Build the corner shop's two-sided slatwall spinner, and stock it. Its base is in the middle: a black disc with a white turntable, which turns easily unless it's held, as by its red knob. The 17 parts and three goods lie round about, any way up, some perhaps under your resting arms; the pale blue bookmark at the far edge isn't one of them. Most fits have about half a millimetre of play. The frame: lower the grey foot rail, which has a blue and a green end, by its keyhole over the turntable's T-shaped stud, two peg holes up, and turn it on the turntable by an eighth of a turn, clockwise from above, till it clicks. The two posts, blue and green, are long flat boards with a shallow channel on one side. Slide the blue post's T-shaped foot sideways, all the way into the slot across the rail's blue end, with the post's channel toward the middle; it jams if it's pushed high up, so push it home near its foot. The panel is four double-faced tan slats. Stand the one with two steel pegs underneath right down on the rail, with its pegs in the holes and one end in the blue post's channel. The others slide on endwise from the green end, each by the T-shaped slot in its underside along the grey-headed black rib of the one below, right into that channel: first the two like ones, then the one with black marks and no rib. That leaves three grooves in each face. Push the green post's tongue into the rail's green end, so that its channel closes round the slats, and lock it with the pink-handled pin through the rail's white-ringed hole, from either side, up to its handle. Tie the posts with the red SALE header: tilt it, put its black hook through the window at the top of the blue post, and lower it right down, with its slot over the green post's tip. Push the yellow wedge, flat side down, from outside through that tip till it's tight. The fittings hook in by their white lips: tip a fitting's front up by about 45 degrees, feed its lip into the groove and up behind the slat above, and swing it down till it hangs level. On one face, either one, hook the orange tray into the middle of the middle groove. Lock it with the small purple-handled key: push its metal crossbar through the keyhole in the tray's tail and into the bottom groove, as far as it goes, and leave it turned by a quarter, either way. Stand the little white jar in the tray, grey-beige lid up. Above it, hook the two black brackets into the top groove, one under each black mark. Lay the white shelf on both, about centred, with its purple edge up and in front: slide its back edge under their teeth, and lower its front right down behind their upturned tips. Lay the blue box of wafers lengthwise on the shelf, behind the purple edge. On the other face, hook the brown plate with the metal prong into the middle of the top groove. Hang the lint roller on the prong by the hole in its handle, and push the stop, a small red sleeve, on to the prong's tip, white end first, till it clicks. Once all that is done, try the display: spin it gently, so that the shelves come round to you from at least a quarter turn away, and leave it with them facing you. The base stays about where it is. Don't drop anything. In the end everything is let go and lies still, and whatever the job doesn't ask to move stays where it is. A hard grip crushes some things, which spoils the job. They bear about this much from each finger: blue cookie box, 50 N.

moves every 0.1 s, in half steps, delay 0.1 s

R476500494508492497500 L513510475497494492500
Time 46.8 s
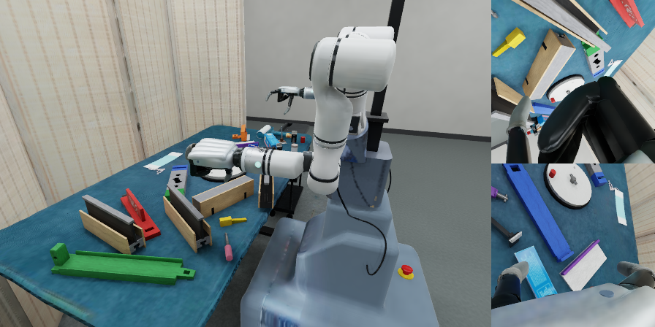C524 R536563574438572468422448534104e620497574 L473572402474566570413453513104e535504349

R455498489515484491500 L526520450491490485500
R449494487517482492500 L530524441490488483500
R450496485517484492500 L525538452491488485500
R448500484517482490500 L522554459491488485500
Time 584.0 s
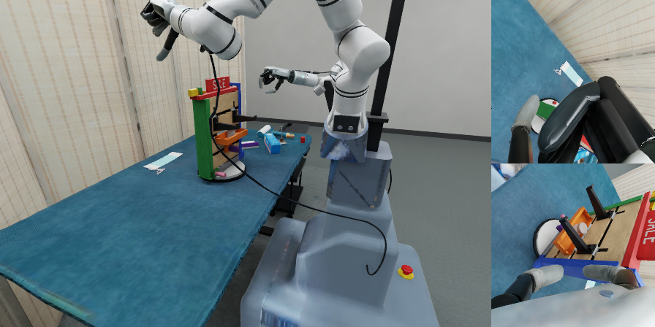C524 R517537533446568451428432485023e628500571 L440495437451572549478435573087e524456377

R456478553499522508500
R471486531498512506500
R469488530498514506500
R459488545499520506500
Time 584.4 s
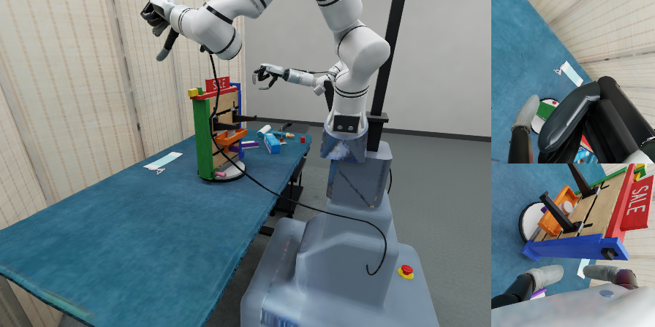C524 R510534542437566459430429494023e627505571 L440495437451572549478435573087e524456377

R454484552497522507500
R471488533498514504500
R469492530497514503500
R458492543498520504500
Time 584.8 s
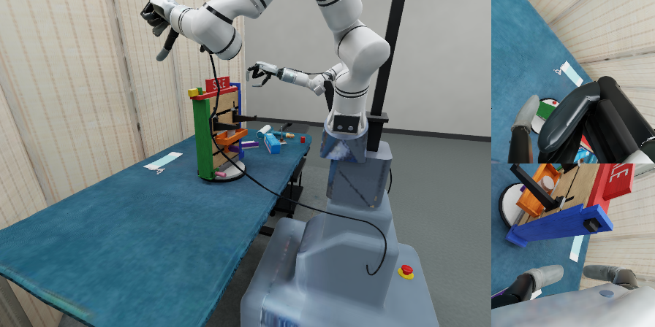C524 R502532551430563468432427504023e624512571 L440495437451572549478435573087e524456377

R453492549494524504500
R470494529494514504500
R470500529493516501500e466518503
R459506545496524500500e451524503
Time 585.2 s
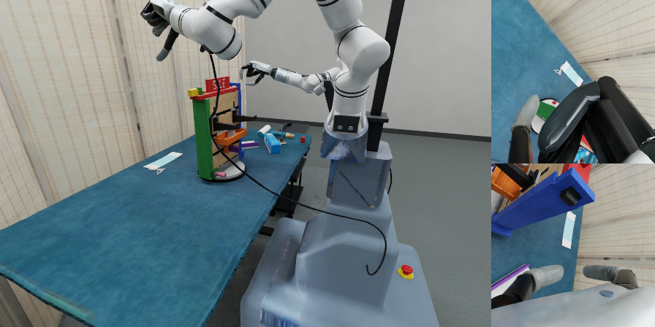C524 R495531559424562478435425514023e618518571 L440495437451572549478435573087e524456377

R458508541491522501500
R458518541490524498500
R457526545489528495500
R467522531489522495500
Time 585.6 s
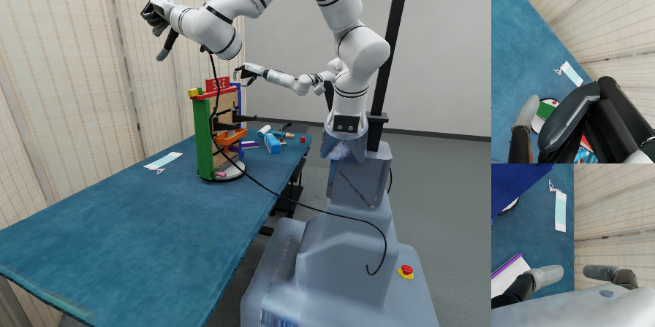C524 R487534569423562490438427529023e608524570 L440495437451572549478435573087e524456377

R472530525488520493500
R472546529485524489500
R479540519486518492500
R485544515487518490500
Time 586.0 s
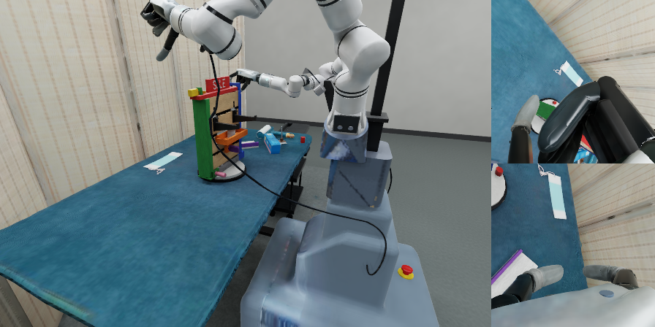C524 R481542575426567497439434544023e597529568 L440495437451572549478435573087e524456377

R485558520487522486500
R488550512488516488500
R494550508488516488500
R498562510485520485500
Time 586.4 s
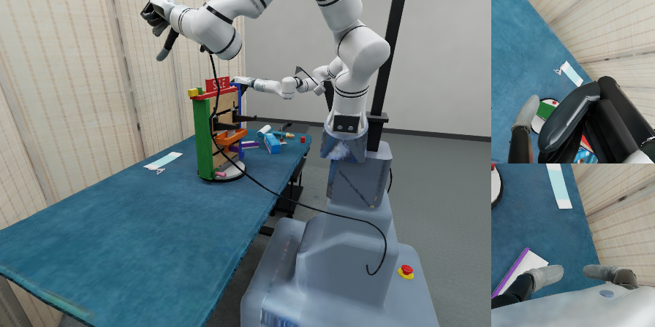C524 R479552579432573500440444557023e589532565 L440495437451572549478435573087e524456377

R498558504486516487500e463506484
R506556502487514486500e471502487
R512564503486516481500
R511562500487516486500
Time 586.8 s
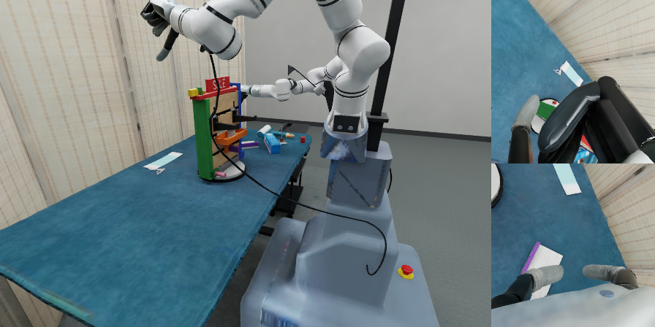C524 R480565580440580501443457569023e583534561 L440495437451572549478435573087e524456377

R515560500487516486500
R522564499486516483500
R522560499487516486500
R525560498487516484500
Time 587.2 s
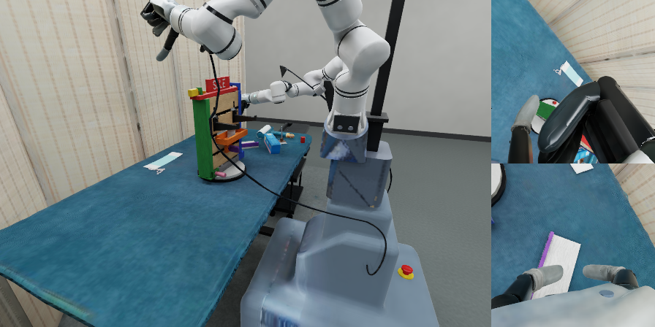C524 R483577581450587500447470579024e578537557 L440495437451572549478435573087e524456377

R529564497486516483500
R530560496487516486500
R537558496487516484500
R539558495488516482500e483500488
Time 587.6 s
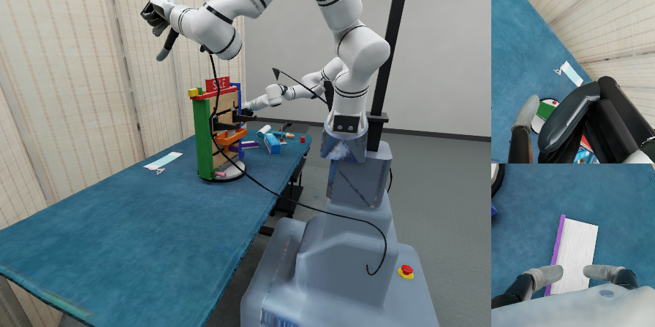C524 R490590581460592497454483587024e575539553 L440495437451572549478435573087e524456377

R536552498489516484500e484498491
R520532498493508491500
R519526495494508493500
R523526497494508493500
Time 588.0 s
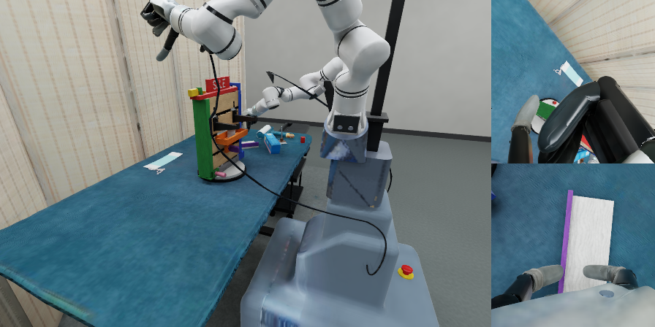C524 R496598581468595495461492592024e573539551 L440495437451572549478435573087e524456377

R522526494494508493500
R519520497494508493500
R514516497496506494500e490492502
R510512498497504497500e491490505
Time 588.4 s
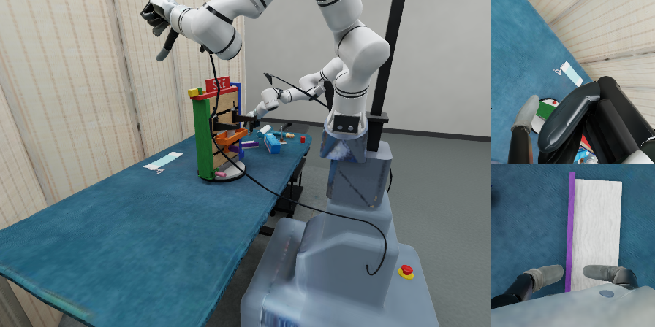C524 R500603580472596493467497594024e572540549 L440495437451572549478435573087e524456377

R509510499498502495500
R509510499
R509510499497504497500
R511512500497504497500
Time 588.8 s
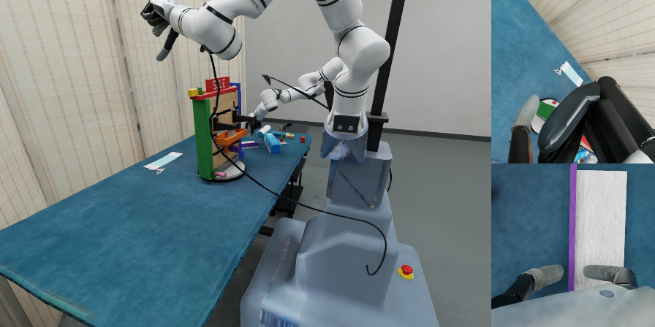C524 R502605580474596492469499595024e571539550 L440495437451572549478435573087e524456377

R506508496
R502504496
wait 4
R495518496
R493532495
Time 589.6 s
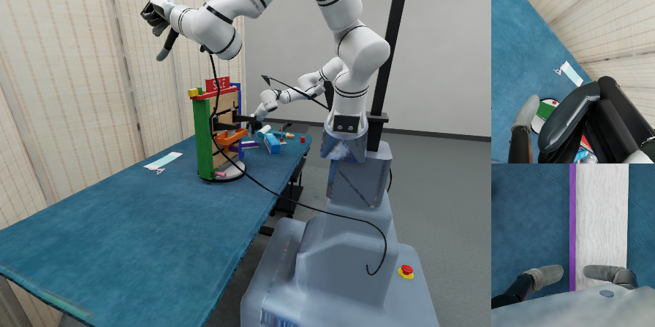C524 R503607580475597492470501595024e571539549 L440495437451572549478435573087e524456377

R490530493
R491522496
R490518498
R493516497e485492494
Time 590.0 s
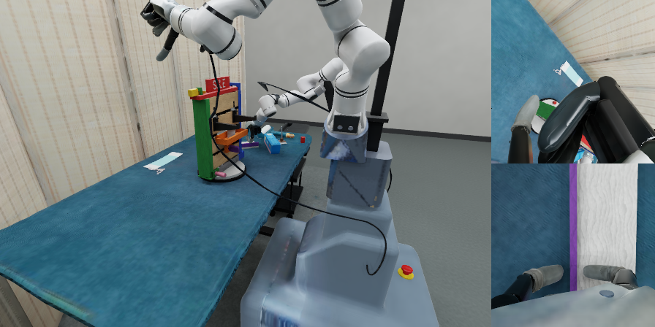C524 R502613580476597491470501595024e569541546 L440495437451572549478435573087e524456377

R493514497e486490496
R496506500
R495506502
R494510499
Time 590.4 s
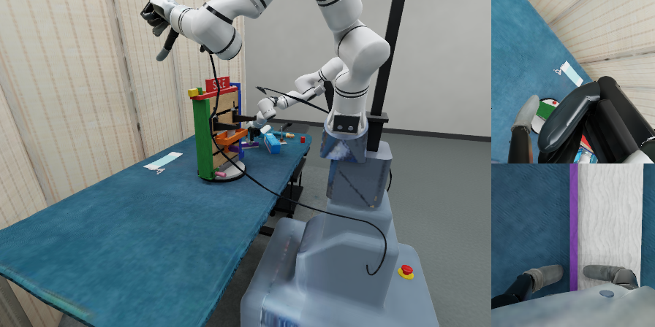C524 R501615579476597491470501595024e568540545 L440495437451572549478435573087e524456377

R493512495
R495506496500500500474
R496500498500500500474
R496498500
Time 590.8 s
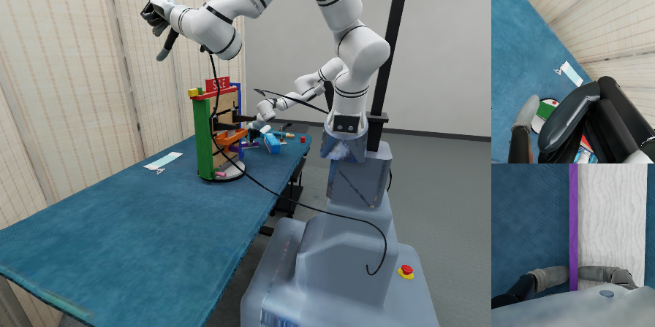C524 R501617579476597491470501595009e567540544 L440495437451572549478435573087e524456377

R496498498
hold
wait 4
R499478502
R499456502
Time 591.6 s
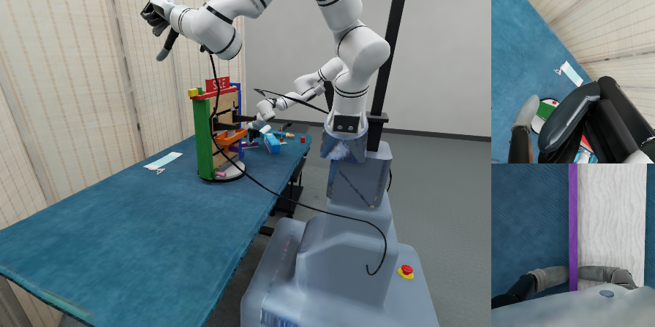C524 R500617578476597491470501595009e566540544 L440495437451572549478435573087e524456377

R499444506
R502444505
R502466505
R502490505
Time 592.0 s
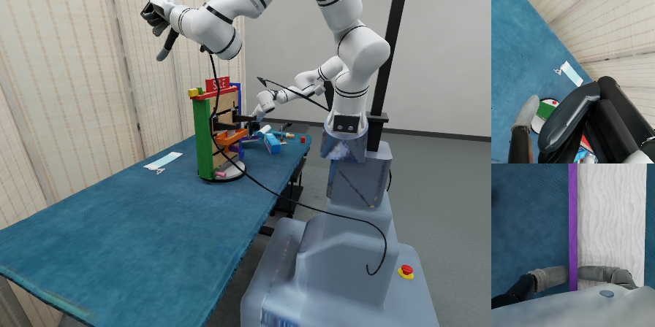C524 R500607578476597491470501595009e567537548 L440495437451572549478435573087e524456377

R503502503
hold
hold
hold
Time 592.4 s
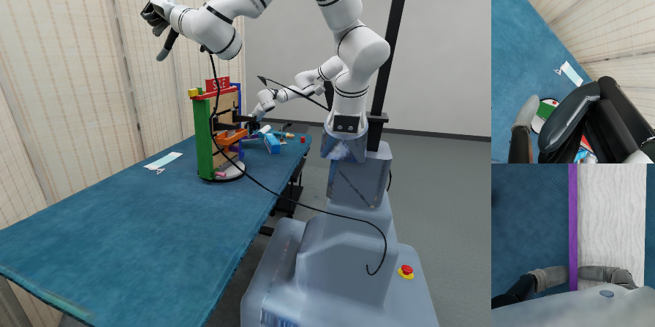C524 R500606579476597491470501595009e567536550 L440495437451572549478435573087e524456377

hold
R513462510505488489496
R525426522507478479496
R536402518506480481496
R546400500503482482496
R547400483503482484496
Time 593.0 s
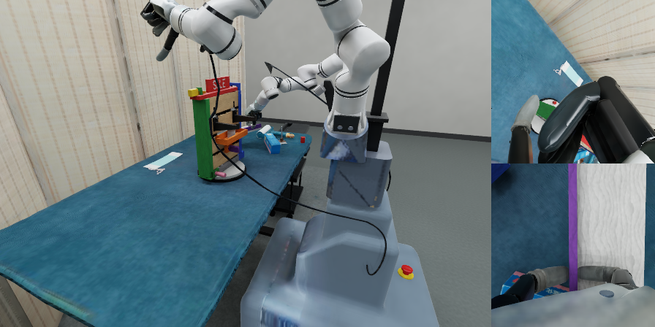C524 R506591580491599492457503590009e570529558 L440495437451572549478435573087e524456377

R547400477502484486496
R547404466501484487496
R546404463500486489496
R544406458499486491496
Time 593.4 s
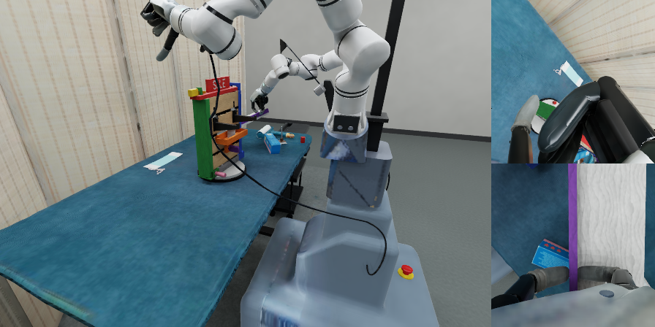C524 R516572574503600493446508584009e572518564 L440495437451572549478435573087e524456377

R542406453499486491496e483424510
R541410446499486493496e479402504
R541410446501484494496
R539414440499484493496
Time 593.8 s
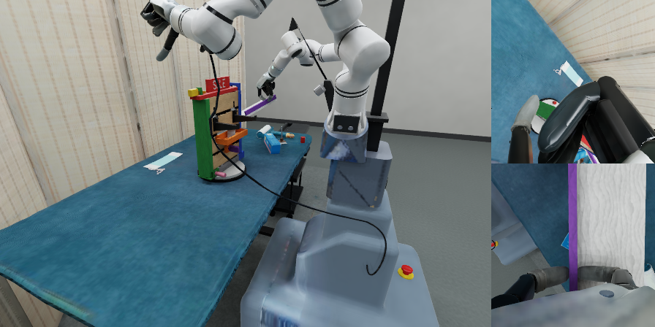C524 R525553563510599491439513578009e568501565 L440495437451572549478435573087e524456377

R536416437499484493496
R531420428498484495496
R527424422495484496496e499396456
R516444427494486499496
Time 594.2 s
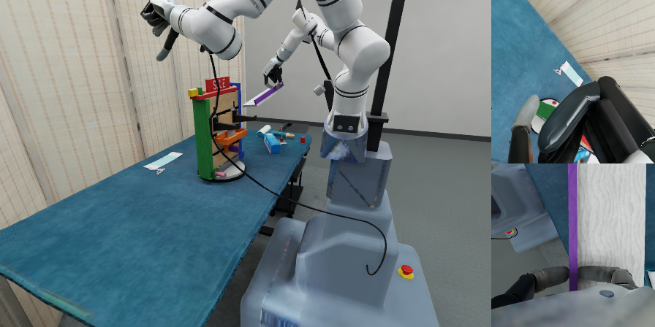C524 R533537549516598490432518571009e566478560 L440495437451572549478435573087e524456377

R507460433495488502496
R507466438496490500496e500446461
R503478462497494501496e513450475
R496488459497494503496
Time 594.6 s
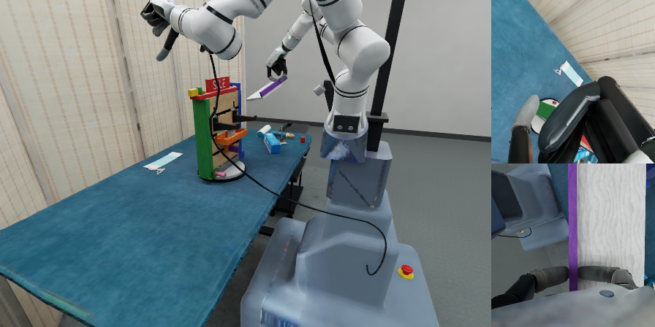C524 R535529536517598487426521564009e565466552 L440495437451572549478435573087e524456377

R490492441493492506496
R487492429491488505496e493468460
R492496457495492502496e509466473
R484506462496496505496
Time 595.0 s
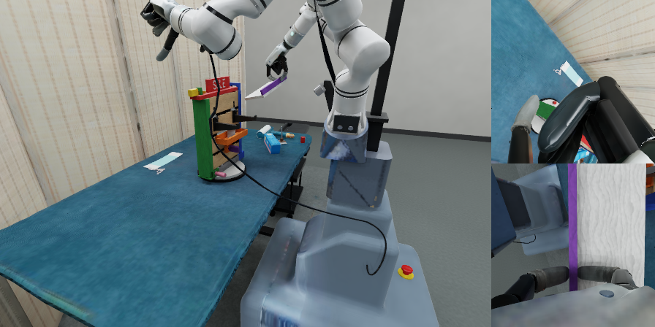C524 R533527524515598484422521558009e564461546 L440495437451572549478435573087e524456377

R475518452494496508496
R469522436492490508496e484488462
R481512463496492505496e503478473
R476516470497496507496
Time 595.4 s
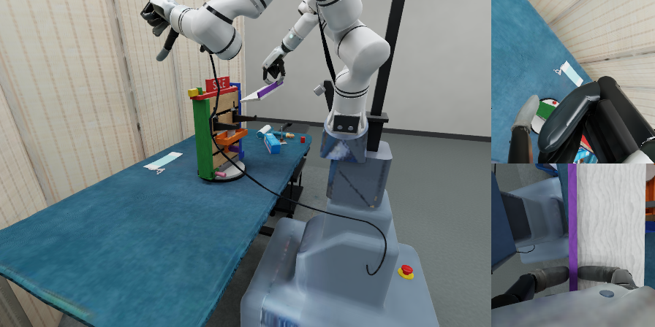C524 R528530514511597480418520554009e561459540 L440495437451572549478435573087e524456377

R466530463496496509496
R460538450494492508496
R476524470496496505496e487502479
R474526474496496505496e487504479
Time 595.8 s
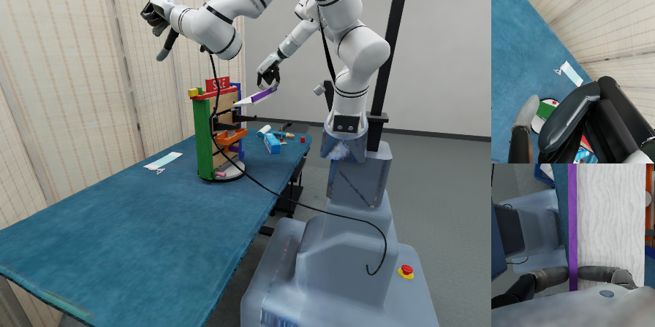C524 R522536507506597476415517550009e557461535 L440495437451572549478435573087e524456377

R463536471496498509496
R461544464496496509496
R475528478498496506496
R477526488498496506496
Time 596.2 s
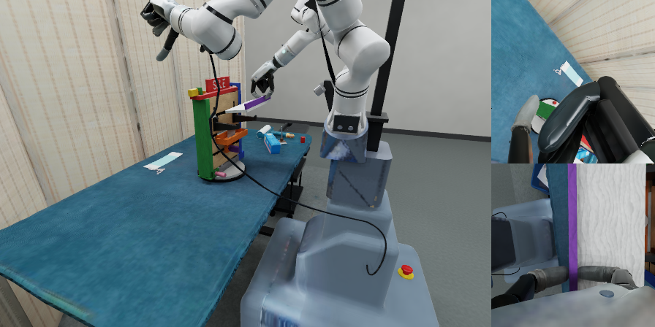C524 R515543501501596473413514548009e552464530 L440495437451572549478435573087e524456377

R472528490498498506496
R478530491
R479522493498500504496
R486514496
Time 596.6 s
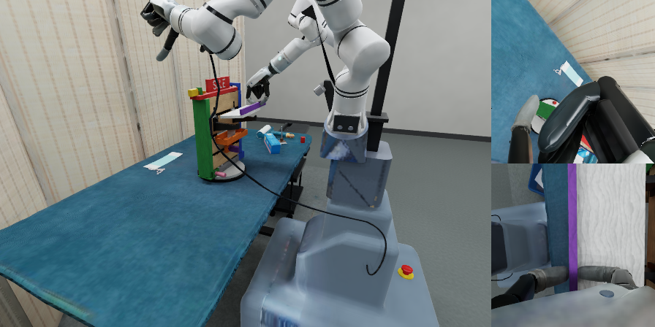C524 R510548498499596472412512546009e550468529 L440495437451572549478435573087e524456377

R490512502
R489512506
R490512509
R491510507
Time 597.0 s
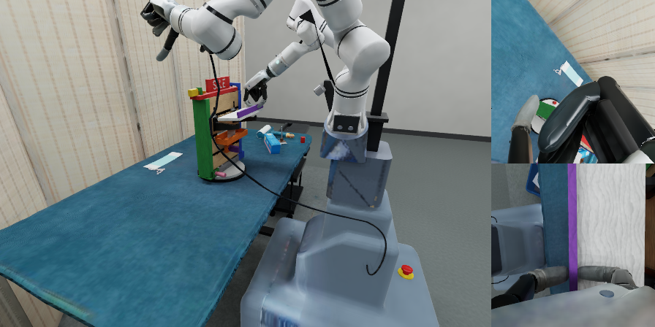C524 R508550498498596472412512546009e548470529 L440495437451572549478435573087e524456377

R491510505
R489512506
R493508506
R497504503
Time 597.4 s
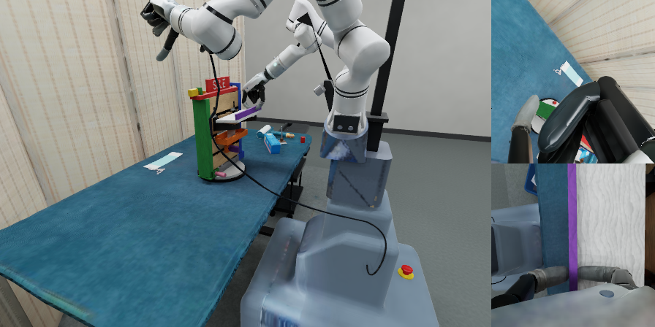C524 R506552499498596472412512546009e548471530 L440495437451572549478435573087e524456377

hold
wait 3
R500500500498500499496
R502498496497502497496
R499500497
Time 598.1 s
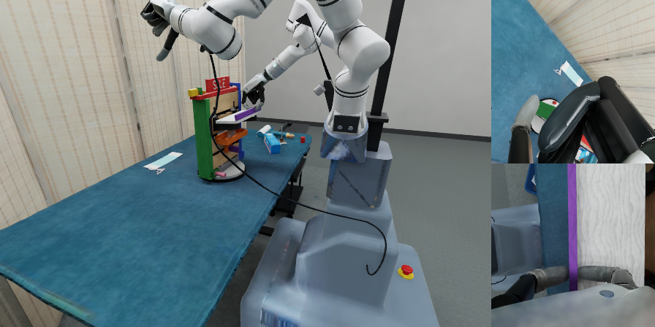C524 R506553499499596471412513546009e548472530 L440495437451572549478435573087e524456377

R496502500
R495504502
R497506503
R494506504
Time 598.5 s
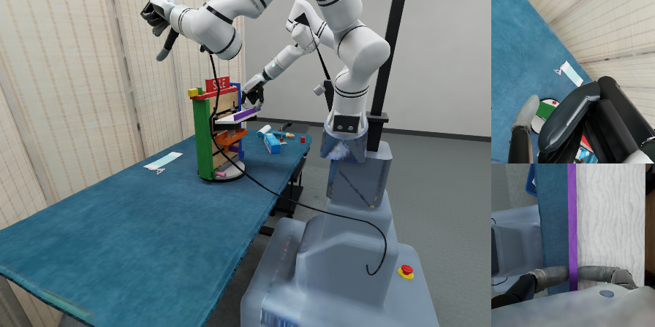C524 R505553499499596470413513547009e548472531 L440495437451572549478435573087e524456377

R489504504501500503496
R487502505
R489502506
R488502508
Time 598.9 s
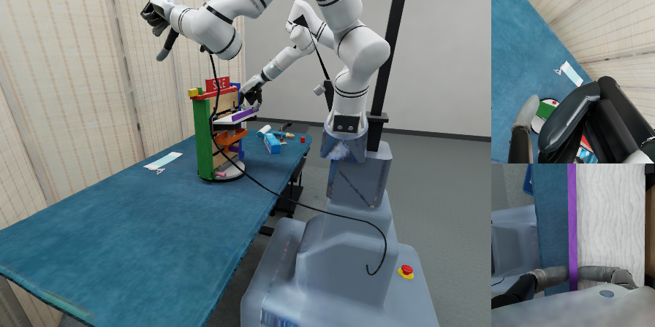C524 R503554500498596471413512547009e548473531 L440495437451572549478435573087e524456377

R488502508501500503496
R493502506
R497500503
hold
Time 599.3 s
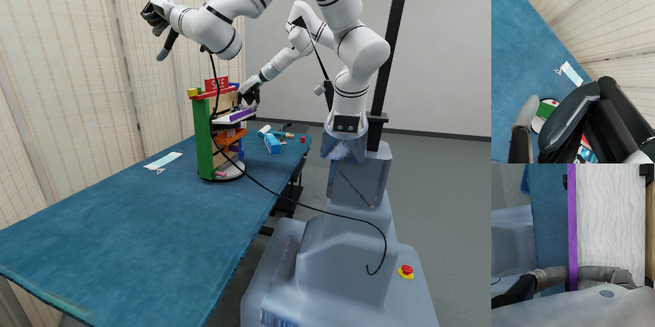C524 R502554501497596472412511547009e548473532 L440495437451572549478435573087e524456377

hold
R498502504499500502496
R498504506500498504496
R498506504504500506496
R499506502504500506496
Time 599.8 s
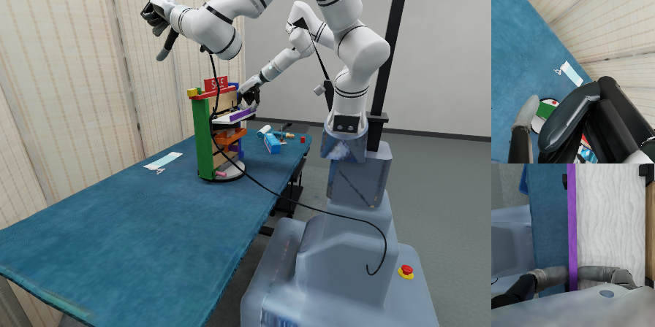C524 R501554502495596472412509546009e547474532 L440495437451572549478435573087e524456377

R502506501505500509496
R503506499505500509496
R502502501505498504496
hold
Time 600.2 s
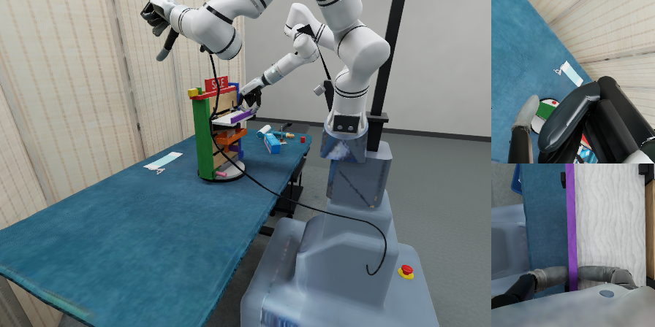C524 R502556502490596474412504547009e546475529 L440495437451572549478435573087e524456377

hold
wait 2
R500500500500500500524
R500500500500500500524
R500500500500500500514
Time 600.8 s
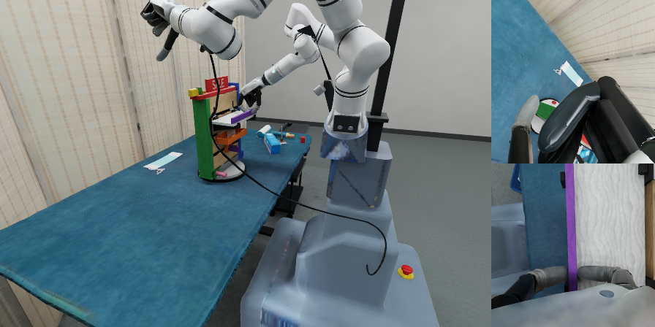C524 R502556502490596475411503546015e546475528 L440495437451572549478435573087e524456377

R503502499498500499505
hold
hold
hold
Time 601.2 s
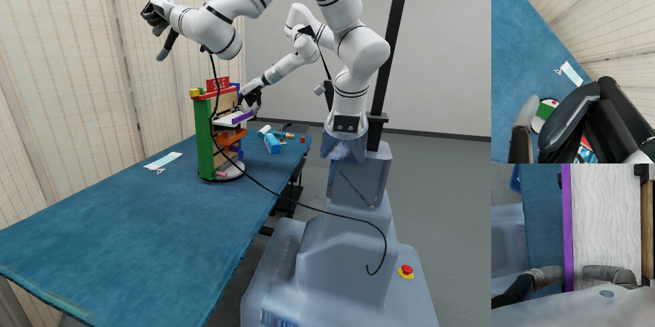C524 R502556502490596474411503546021e546475529 L440495437451572549478435573087e523457377

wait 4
R503472508 L512492518514508497500
R506442516 L524486534528514497500
R500432526503504503500 L533494549530514496500
R499436532504508506500 L536502557527512494500
R499450528504508506500 L533504549521510496500
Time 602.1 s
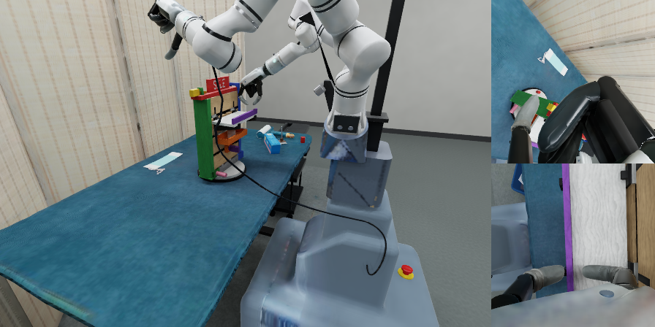C524 R503546506489596475412502548021e551468533 L445494445457563564482424562087e520461377

R497452533506508507500 L530506548519510497500
R494450543509508510500 L532508551519510495500
R492444549510510513500 L536510557522510494500
R495466533506506507500 L525506539514508497500
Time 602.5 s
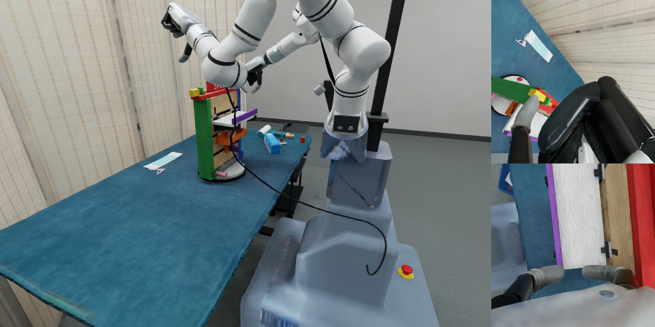C524 R502535514482596481415495553021e555463535 L451495455463555575484416552087e514466378

R494466534504506506500 L525508539514508497500
R491458546505508509500 L530510548516508498500
R490450554506510511500 L537516560519510495500
R494468534505506509500 L523508538514506497500
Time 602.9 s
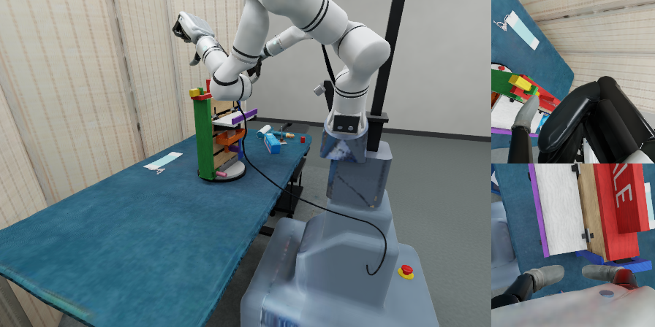C524 R500527522475596485419488557021e560459539 L456498464468547582485412544087e509473381

R490474539502504510500 L523512538515508496500
R485474555503502512500 L526516546517508496500
R482468566504504515500 L534522558519510495500
R489482541503502508500 L521512537514506497500
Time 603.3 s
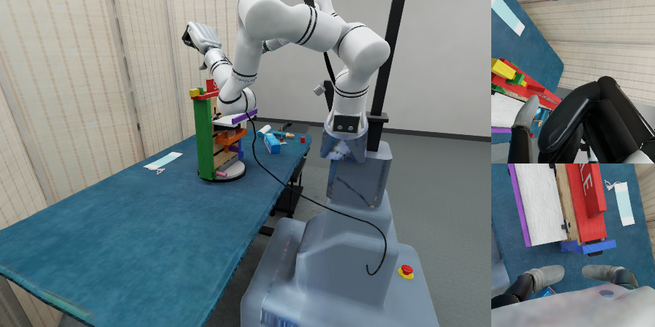C524 R498521532467594488422480559021e566458544 L462501473473538589485407535087e504483386

R488512538498500510500 L519518537514508497500
R483536545496496514500 L523524547519508497500
R486548557497496512500 L529532558519510495500
R489560536496494509500 L512530549519510497500
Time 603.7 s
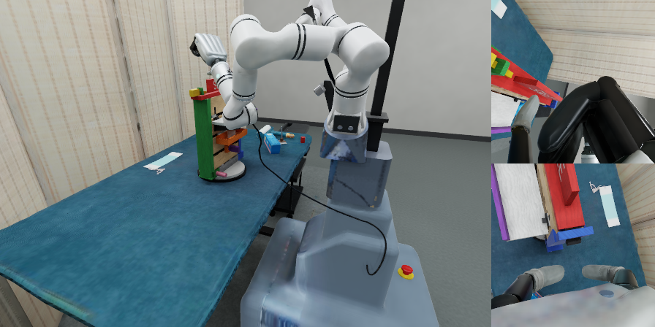C524 R495523541458590486424474559021e569461551 L466506482479528594484404525087e500496393

R495572522495494507500 L497534538518508499500
R498576514494494504500 L489536535516506498500
R499550513497496503500 L494522524510504498500
R501552507497494503500 L494506508
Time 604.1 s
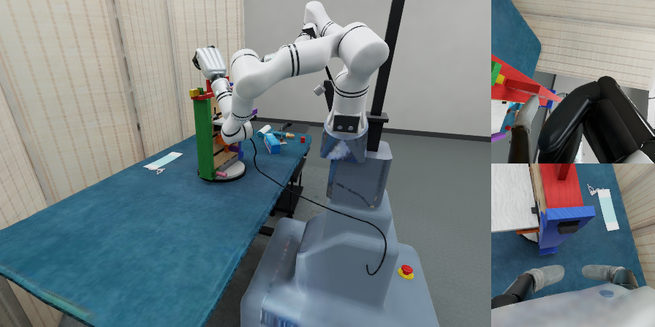C524 R493536546454587481423472558021e568471558 L466512489485517597483402514087e499510402

R498564504494492504500 L492500503
R504580506493494501500 L492500503
R500550504497496503500 L493500501
R503552503497496503500 L495500502
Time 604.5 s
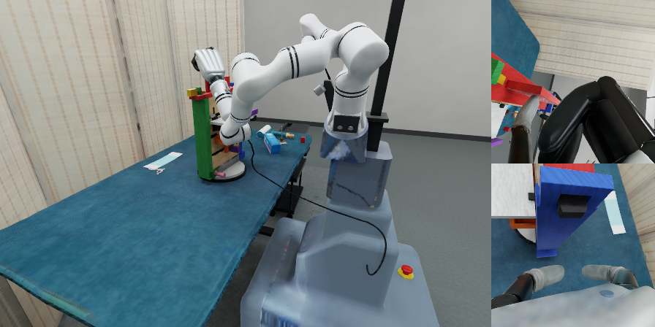C524 R493548547452584475422472556021e568481563 L465513490485516598483402514087e500512403

R498562504493494506500 L494500504
R505580504493494501500 L492500503
R504552502496494500500 L494500504
R504552500495494502500 L494500504
